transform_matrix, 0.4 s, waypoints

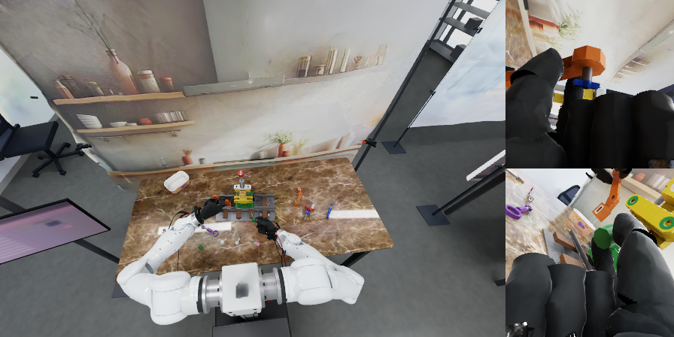R 391 -75 142, 59 55 59, -38 -46 80, 14, tips 15 -130 204, 19 -154 186, -24 -127 100, -12 -128 91, 9 -120 81. L 499 119 223, 82 -41 -40, 2 -68 74, 15, tips -18 131 201, -10 147 189, -28 125 101, -16 123 93, 2 118 87. Camera -116 -40 1262, 62 -4 -79, -9 -100 -2
right matrix: -0.716 -0.381 0.585 0.391 0.696 -0.459 0.553 -0.075 0.058 0.803 0.594 0.142; gripper: 0.014; thumb: 0.015 -0.130 0.204; index: 0.019 -0.154 0.186; middle: -0.024 -0.127 0.100; ring: -0.012 -0.128 0.091; little: 0.009 -0.120 0.081
left matrix: 0.569 0.021 0.822 0.499 0.614 -0.676 -0.407 0.119 0.547 0.737 -0.398 0.223; gripper: 0.015; thumb: -0.018 0.131 0.201; index: -0.010 0.147 0.189; middle: -0.028 0.125 0.101; ring: -0.016 0.123 0.093; little: 0.002 0.118 0.087

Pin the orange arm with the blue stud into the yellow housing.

right matrix: -0.635 -0.282 0.719 0.401 0.714 -0.569 0.408 -0.048 0.294 0.772 0.563 0.158; gripper: 0.000
left matrix: 0.567 -0.073 0.821 0.498 0.551 -0.707 -0.443 0.093 0.612 0.704 -0.360 0.236; gripper: 0.000
